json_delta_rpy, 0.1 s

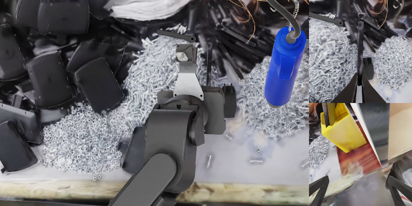R 441 -238 65, 77 0 -63, -33 -86 -39, 99. L 618 46 66, 53 -24 -81, -10 -97 22, 7. Camera 306 11 1139, 27 11 -96, 3 -99 -10

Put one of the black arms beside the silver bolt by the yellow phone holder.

{"left": {"position": {"x": -15.1, "y": 0.0, "z": -0.6}, "rotation": {"roll": -0.2, "pitch": 0.0, "yaw": -3.5}, "grip": 0.00}}
